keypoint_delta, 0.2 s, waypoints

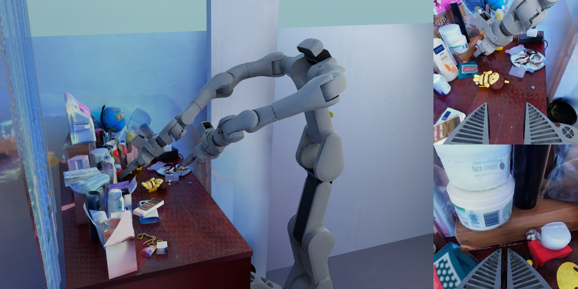R -442 828 1852, -75 65 -6, -7 1 100, 5. L -100 672 1621, -45 64 62, 84 6 54, 54. Camera 853, 0 34 94, 100 0 0

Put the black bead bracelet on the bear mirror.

R513503504507508501507507492 L500500500503500503496499498
